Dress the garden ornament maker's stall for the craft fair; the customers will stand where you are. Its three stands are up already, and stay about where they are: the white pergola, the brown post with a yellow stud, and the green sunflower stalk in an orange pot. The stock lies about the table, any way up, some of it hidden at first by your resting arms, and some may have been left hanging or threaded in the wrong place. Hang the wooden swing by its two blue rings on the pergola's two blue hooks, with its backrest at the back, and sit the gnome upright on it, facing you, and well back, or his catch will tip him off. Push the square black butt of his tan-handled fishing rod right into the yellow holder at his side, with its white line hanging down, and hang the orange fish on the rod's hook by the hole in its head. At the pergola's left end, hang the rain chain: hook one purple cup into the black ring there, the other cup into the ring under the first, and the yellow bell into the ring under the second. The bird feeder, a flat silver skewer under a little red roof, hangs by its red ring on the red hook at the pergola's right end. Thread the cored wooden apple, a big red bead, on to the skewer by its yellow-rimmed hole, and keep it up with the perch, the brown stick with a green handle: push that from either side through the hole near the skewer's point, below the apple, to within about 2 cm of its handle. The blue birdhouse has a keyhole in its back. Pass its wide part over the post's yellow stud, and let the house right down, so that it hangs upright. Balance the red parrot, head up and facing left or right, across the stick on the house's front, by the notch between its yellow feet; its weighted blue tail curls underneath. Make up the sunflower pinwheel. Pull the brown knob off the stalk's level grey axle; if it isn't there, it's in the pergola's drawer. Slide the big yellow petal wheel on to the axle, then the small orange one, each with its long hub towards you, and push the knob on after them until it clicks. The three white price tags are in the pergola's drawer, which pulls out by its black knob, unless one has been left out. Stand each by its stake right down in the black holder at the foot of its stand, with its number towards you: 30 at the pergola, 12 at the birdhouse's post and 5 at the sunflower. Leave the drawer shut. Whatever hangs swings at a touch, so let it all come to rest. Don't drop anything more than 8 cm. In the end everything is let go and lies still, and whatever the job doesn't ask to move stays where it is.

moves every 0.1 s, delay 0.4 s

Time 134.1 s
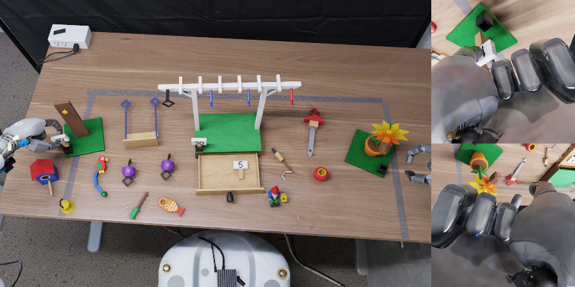C564 R619715335449585515465495406020e630665205 L383761378537593509477499597008e388687261

L503502496e501505492
hold
L501498501
L501499501
L501499501
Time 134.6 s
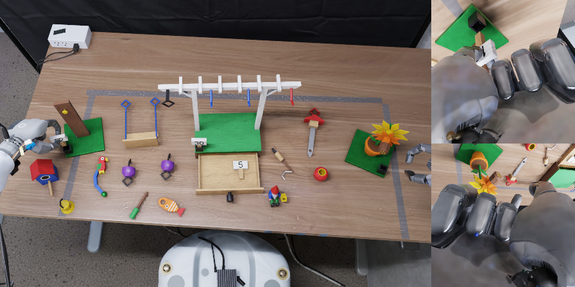C564 R619715335449585515465496406020e630665205 L382761377523596515473492596008e385684252

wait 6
L501502500
L500505500
L500506499500499500495
L499507499
L499507499e504510497
L499507499e504511498
L498504501
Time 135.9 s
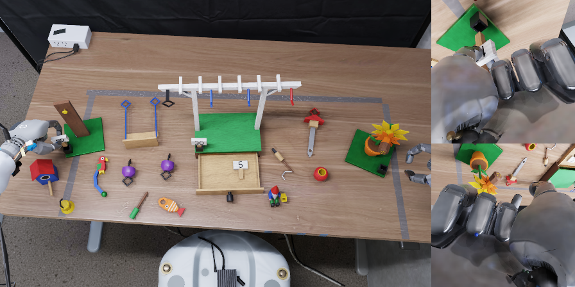C564 R619715335449585515465496406020e630665205 L383762378524596516473491596008e386685252

L497503501
L498505500
L499507500
L499507500
L499506500
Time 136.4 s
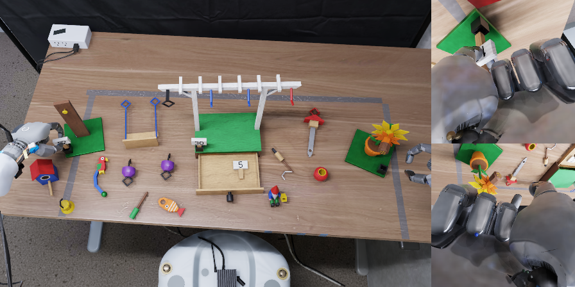C564 R619715335449585515465496406020e630665205 L383765377524596516472491596008e387689251

L499506499
L500507499
L500507499
L500507500
L499506500
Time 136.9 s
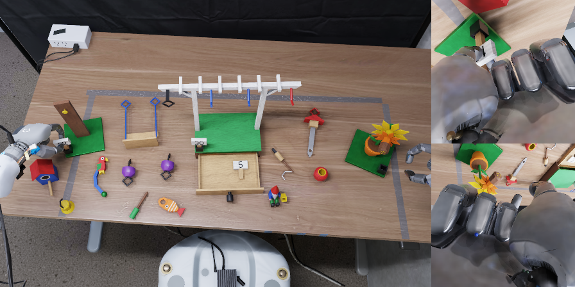C564 R619715335449585515465496406020e630665205 L383767377524596516472491596008e388690252

L499506500
L500504500
L500502499
L500500500
hold
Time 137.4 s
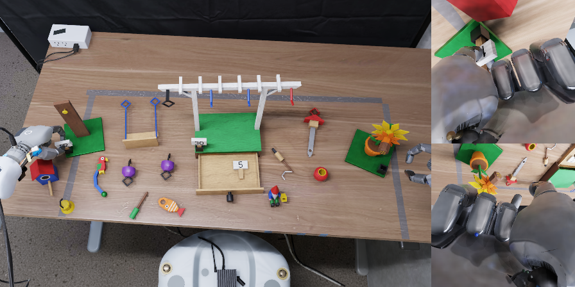C564 R619715335449585515465496406020e630665205 L383770377524596516472491596008e389691253

hold
hold
L500500500500500500527
L500500500500500500527
L500500500500500500519
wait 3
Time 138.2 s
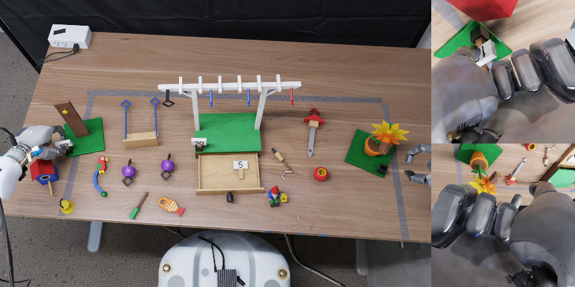C564 R619715335449585515465496406020e630665205 L383770378524596516472491596028e389692253

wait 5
L494478496500500500535
L489456492500500500535
L482453485501499506518
L481465478500499511500
L484479471499499515500
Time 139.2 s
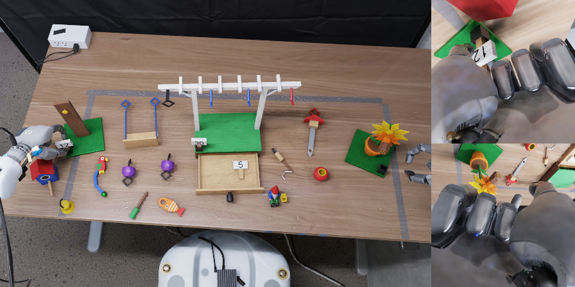C564 R619715335449585515465496406020e630665205 L383768377525596515472492596048e388689251

L484481471500498519500e502496457
L485479469500497519500e505502455
L485476469501496518500
L483473470502497518500
L483475469501497518500
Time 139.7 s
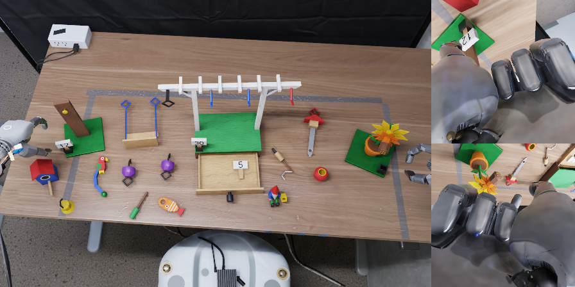C564 R619715335449585515465496406020e630665205 L373750369504598518472484595064e384679238

L483479470501496519500
L486481472501497519500
L491488475501500518500
L492492477501502517500
L495498479501505516500
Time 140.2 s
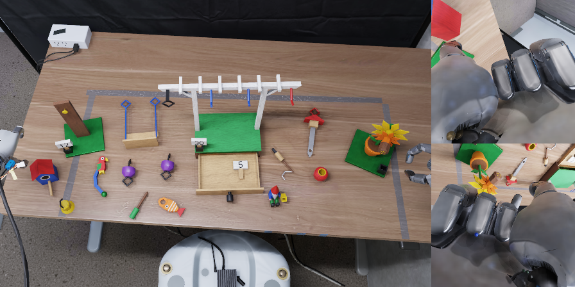C564 R619715335449585515465496406020e630665205 L365739357473594521474472592064e386679221

L495500481500508516500
L496504482500509517500
L496505483500509517500
L499509483500509516500
L498510484500508516500
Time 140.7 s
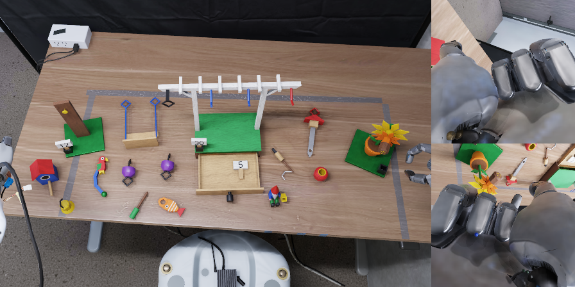C564 R619715335449585515465496406020e630665205 L360732347446580527488461592064e389677209

L498513484500508516500
L499514485500508516500
L500517487500508516500
L502518488500509516500
L503520490499512513500
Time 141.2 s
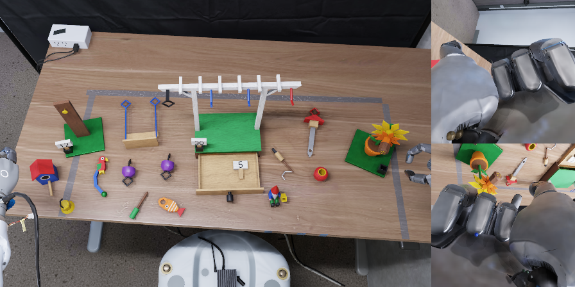C564 R619715335449585515465496406020e630665205 L359733341429559540516459590064e392674202

L504521493499514511500
L504522496498515511500
L506525498498516510500
L508526500498516510500
L508528501498516510500
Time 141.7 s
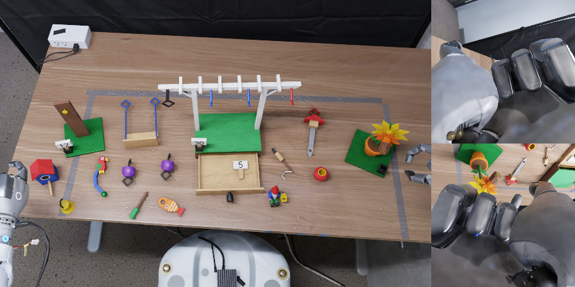C564 R619715335449585515465496406020e630665205 L360740336426536557546466582064e393677202

L510529503498516510500
L509529503498516511500
L509527504498516511500
L508526504499516510500
L504515504500509506500
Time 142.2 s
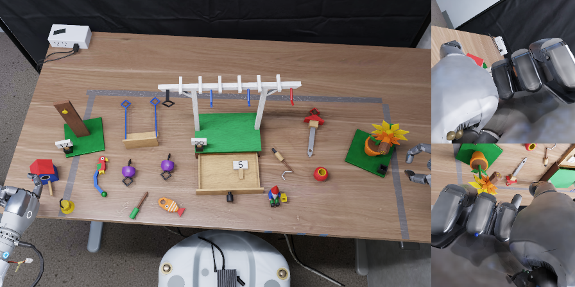C564 R619715335449585515465496406020e630665205 L365752336439527574571477567064e392681207

L502512505499509507500
L505512505499513509500
L502510504499509506500
L499506509500504503500
L501505511501503502500
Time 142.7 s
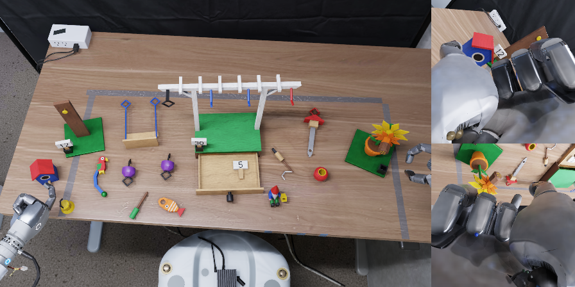C564 R619715335449585515465496406020e630665205 L370764336456520588588492546064e392690217

L501506510
L500505508500501501500
L501505507e498501511
L500505506500502501500
L501506506
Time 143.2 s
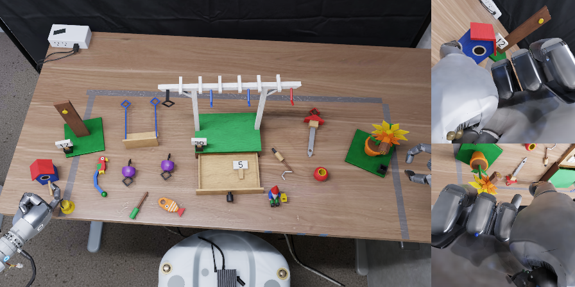C564 R619715335449585515465496406020e630665205 L371768339464517592593498537064e392694224

L500506507500501501500
L501503505
Le497497504
Le497496503
hold
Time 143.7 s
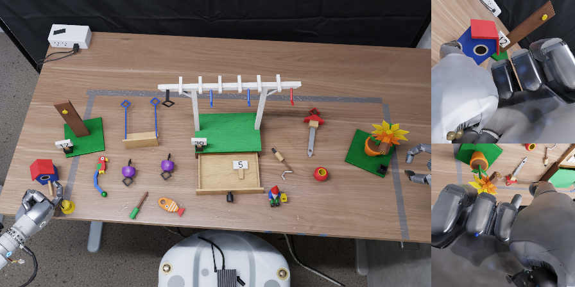C564 R619715335449585515465496406020e630665205 L372771342466517592594499535064e392696229

hold
hold
hold
hold
hold
